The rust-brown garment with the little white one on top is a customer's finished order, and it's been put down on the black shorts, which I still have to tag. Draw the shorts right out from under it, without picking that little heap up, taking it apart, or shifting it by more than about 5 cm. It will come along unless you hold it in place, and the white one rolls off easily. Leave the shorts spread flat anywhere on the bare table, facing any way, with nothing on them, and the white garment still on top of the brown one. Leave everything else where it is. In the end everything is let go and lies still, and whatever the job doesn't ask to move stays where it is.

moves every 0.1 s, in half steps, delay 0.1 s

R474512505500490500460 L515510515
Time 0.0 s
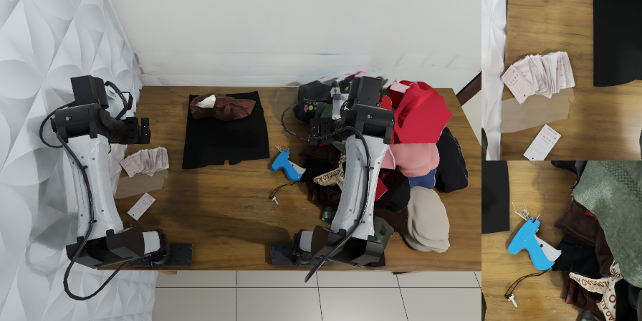C562 R568655355502588548600498500098 L427655356498588548600500503098

R451522511500482500460 L531522533500502500500
R430532515502474500462 L542532549500504500500
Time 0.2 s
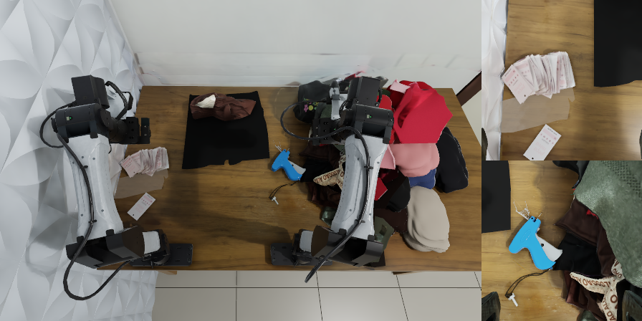C562 R564658355499589546600499504059 L429657357499588548600500502098

R424528520508472499482 L544536559
R425524522512472500491 L541534564504500499500
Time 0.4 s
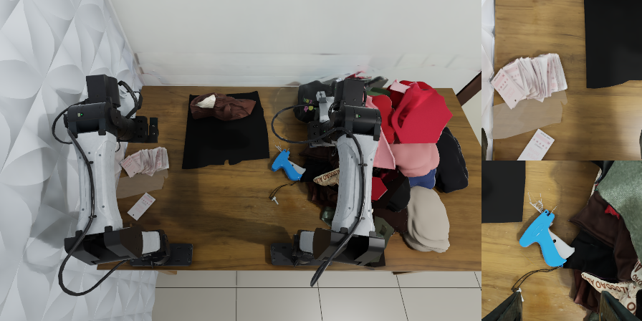C562 R557662356494590544599499514042 L433660361501589546600500499098

R451508522512484500500 L525520546506498501500
R452508523512484500500 L525518546506496501500
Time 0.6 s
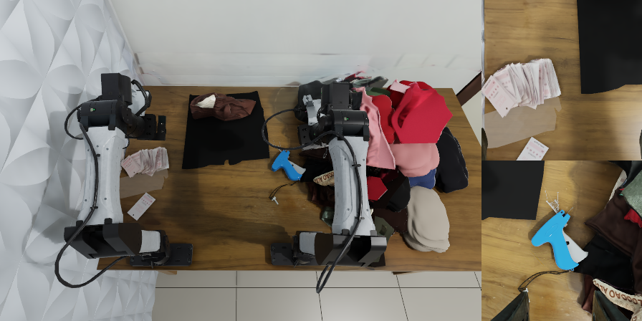C562 R551665357491589544598499522042 L437663365501589546600500497098

R444514525513482502500 L530520551506498501500
R428528526510474500500 L542532559
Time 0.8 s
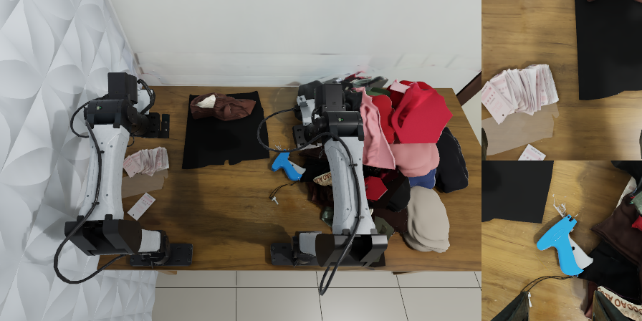C562 R548666358489589544596498526042 L439664368501588547600500498098

R449516520511482502500 L529526545
R450512524513482502500 L529526545504498499500
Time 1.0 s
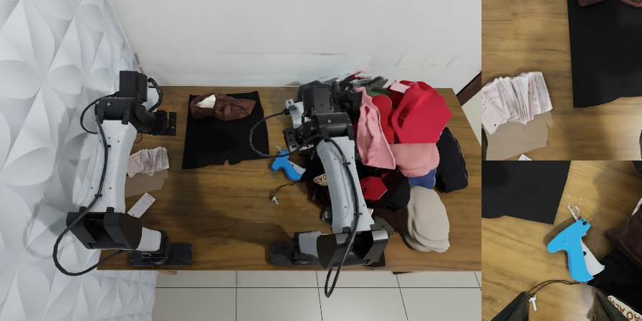C562 R542670359486589543594498534042 L443668372502589546600500496098

R442518527511480502500 L532524549506498501500
R426530528509474502500 L541534557506502501500
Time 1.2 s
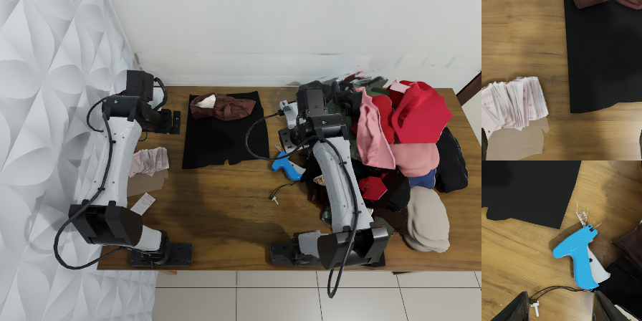C562 R539671360484588544593498537042 L444669374501588548600500496098

R443520523509480502500 L531528543
R446526527509480502500 L527528544
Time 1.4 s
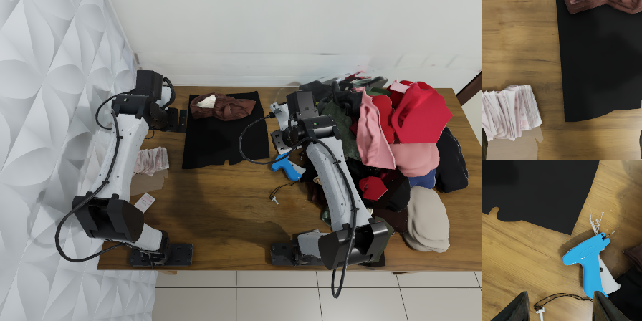C562 R533674361481588543590498544042 L448673378502588547600501494098

R438528528509476502500 L531526547506498499500
R422538529507468503500 L543536557504500499500
